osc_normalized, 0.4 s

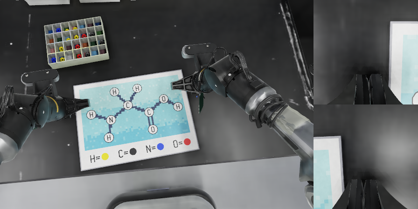R 438 -104 22, 27 4 -96, 9 -100 -2, 0. L 394 262 22, 27 2 -96, 9 -100 0, 0. Camera 218 48 632, 27 -6 -96, -9 -100 4

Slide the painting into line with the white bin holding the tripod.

[0.001, 0.000, -0.036, 0.000, 0.000, 0.000, 1.00, 0.000, -0.005, -0.050, 0.000, 0.000, 0.000, 1.00]
